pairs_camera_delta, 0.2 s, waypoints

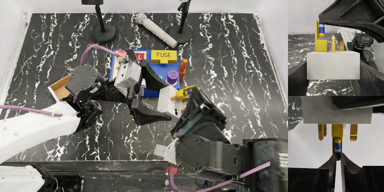R 118 -2 449, -25 -55 80, -72 -45 -53, 8. L 60 17 490, 98 10 -19, -18 86 -47, 72. Camera 717, 0 -42 -91

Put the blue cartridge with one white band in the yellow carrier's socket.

R: position x=-5 y=+1 z=+6 rotation rx=-0.5 ry=+1.1 rz=-0.7 grip=-8 | L: position x=+0 y=+0 z=+0 grip=-41
